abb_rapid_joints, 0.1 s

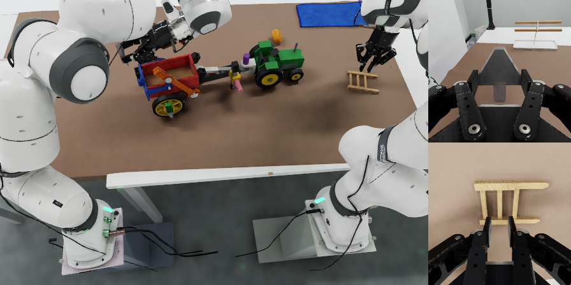R joints -58 4 38 -128 -4 122 -3, 455 -583 74, -18 4 -98, -24 -97 0, 25. L joints -38 27 -15 -90 44 51 -144, 427 256 229, -21 94 -28, 98 20 -7, 59. Camera -235 17 914, 44 -3 -90, -6 -100 0
T_ROB_R: MoveAbsJ [-58.2,3.9,37.9,-128.1,-3.7,121.8,-2.7], vmax, fine, tool0;
T_ROB_R: g_MoveTo 25.2;
T_ROB_L: MoveAbsJ [-38.1,27.1,-15.3,-90.4,44.4,51.0,-143.7], vmax, fine, tool0;
T_ROB_L: g_MoveTo 59.4;

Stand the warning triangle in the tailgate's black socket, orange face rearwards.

T_ROB_R: g_MoveTo 25.8;
T_ROB_L: MoveAbsJ [-40.7,34.5,-13.7,-83.3,45.7,47.5,-147.1], vmax, fine, tool0;
T_ROB_L: g_MoveTo 19.9;
